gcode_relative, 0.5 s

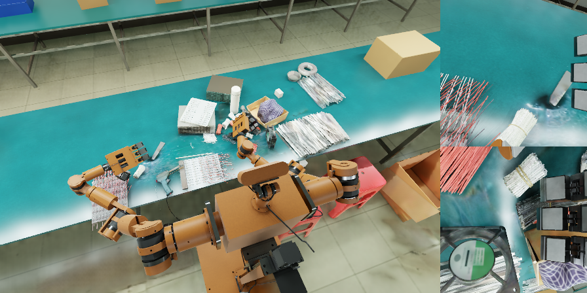R 630 -259 28, -36 -55 -75, -43 81 -39, 45, tips -134 -51 133, -146 -105 131, -121 -131 129, -100 -158 116. L 550 530 135, 38 39 -84, 87 -45 19, 96, tips -132 48 138, -189 155 122, -164 185 119, -136 209 108. Camera -209 223 1281, 53 -17 -83, -30 -95 1

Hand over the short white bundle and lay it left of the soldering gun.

T1 G91 G1 X0.4 Y2.0 Z-2.4 A0.0 B0.0 C0.0 S44.6
T1 M100 (thumb) 1.6 -2.0 -1.3
T2 G91 G1 X0.0 Y0.0 Z0.0 A0.0 B0.0 C0.0 S95.6
